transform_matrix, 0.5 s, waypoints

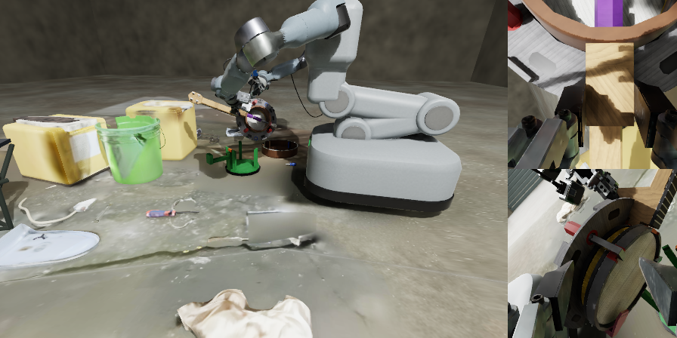R 363 -201 388, -3 96 -29, 79 -16 -60, 54. L 405 -39 333, 4 -86 -52, 18 51 -84, 30. Camera 43 1275 603, 20 -89 -40, -98 -22 0
right matrix: 0.616 0.787 -0.029 0.363 0.248 -0.159 0.956 -0.201 0.747 -0.596 -0.293 0.388; gripper: 0.054
left matrix: -0.982 0.183 0.038 0.405 0.063 0.514 -0.856 -0.039 -0.176 -0.838 -0.516 0.333; gripper: 0.030

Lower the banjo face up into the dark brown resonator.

right matrix: 0.617 0.787 -0.027 0.365 0.250 -0.163 0.955 -0.201 0.746 -0.596 -0.297 0.387
left matrix: -0.879 0.475 -0.030 0.386 0.170 0.255 -0.952 -0.056 -0.445 -0.842 -0.305 0.339; gripper: 0.000
